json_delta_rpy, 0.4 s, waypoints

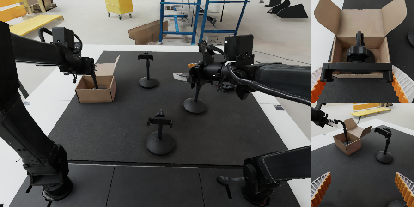R 321 -95 264, 60 73 -32, 77 -64 -1, 89. L 439 318 199, 79 6 -62, 6 -100 -2, 73. Camera -207 -4 561, 76 2 -65, 2 -100 0

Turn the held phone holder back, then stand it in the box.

{"right": {"grip": 1.00}, "left": {"position": {"x": -3.0, "y": -1.4, "z": -7.7}, "rotation": {"roll": -0.4, "pitch": 2.6, "yaw": 0.1}, "grip": 0.64}}
